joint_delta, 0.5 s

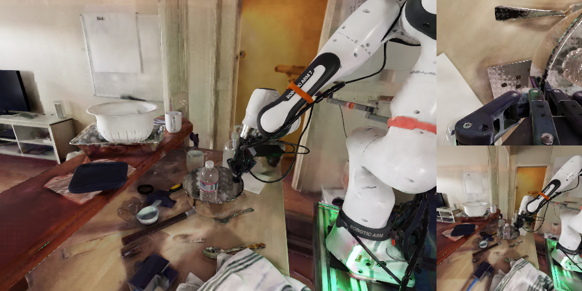R joints 19 -17 -31 -163 0 158 23, 403 -42 102, 19 13 -97, 55 81 21, 8. Camera 208 626 522, 35 -86 -38, -92 -40 4

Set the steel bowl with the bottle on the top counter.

R494409499552509344504492
